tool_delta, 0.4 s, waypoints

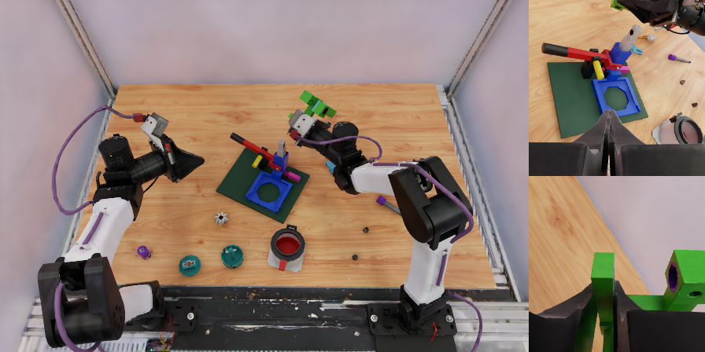R 76 784 653, -66 5 75, 56 -63 53, 14. L -171 740 498, 78 17 60, 61 -41 -68, 0. Camera 954, -2 86 52, 100 2 0

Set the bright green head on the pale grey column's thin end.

R605458467511528423486 L500500500500500500500
